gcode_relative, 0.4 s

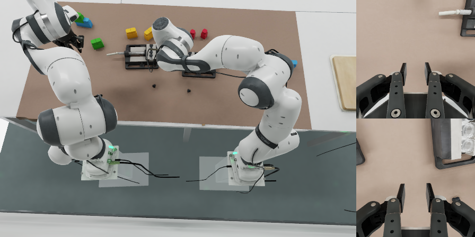R 434 21 92, 2 -12 -99, -18 -98 11, 34. L 417 475 244, 0 0 -100, 8 -100 0, 35. Camera -206 -27 1177, 31 0 -95, 4 -100 1

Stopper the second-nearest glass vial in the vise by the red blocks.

T1 G91 G1 X-40.8 Y48.0 Z-12.2 A-1.7 B-17.4 C-3.5 S34.2
T2 G91 G1 X0.0 Y0.0 Z0.0 A0.0 B0.0 C0.0 S34.3
